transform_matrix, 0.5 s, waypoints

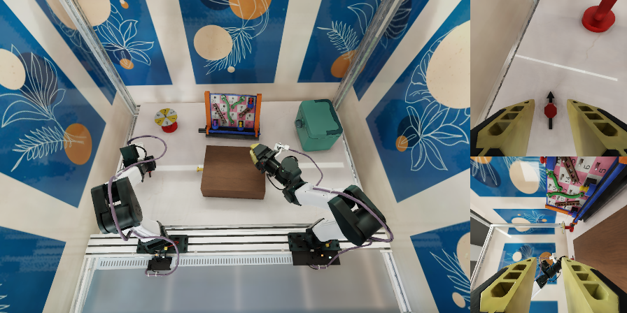R 321 -65 211, 74 67 -2, -1 -1 -100, 34. L 354 424 61, 61 19 -77, 28 -96 -2, 44. Camera -146 7 973, 50 0 -87, -2 -100 -1
right matrix: 0.668 -0.013 0.744 0.321 -0.744 -0.013 0.668 -0.065 0.001 -1.000 -0.018 0.211; gripper: 0.034
left matrix: 0.740 0.275 0.614 0.354 0.201 -0.961 0.188 0.424 0.642 -0.016 -0.767 0.061; gripper: 0.044

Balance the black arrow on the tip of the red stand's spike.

right matrix: 0.669 -0.012 0.743 0.321 -0.744 -0.012 0.669 -0.065 0.001 -1.000 -0.017 0.211
left matrix: 0.496 0.264 0.827 0.344 0.122 -0.964 0.235 0.420 0.860 -0.016 -0.510 0.083; gripper: 0.046
